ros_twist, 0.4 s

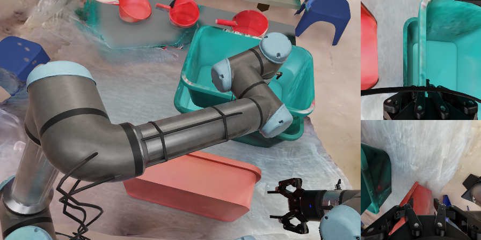R 286 -276 196, 14 48 -87, -92 -26 -29, 63. L 609 -141 238, 24 0 -97, 97 -1 24, 7. Camera -6 1 956, 55 6 -84, 24 -97 9

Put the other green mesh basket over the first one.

right_twist: {linear: {x: 0.000, y: 0.000, z: 0.000}, angular: {x: 0.00, y: 0.00, z: 0.00}}
right_gripper: {position: 0.062}
left_twist: {linear: {x: -0.001, y: 0.001, z: -0.059}, angular: {x: 0.00, y: 0.00, z: 0.00}}
left_gripper: {position: 0.000}
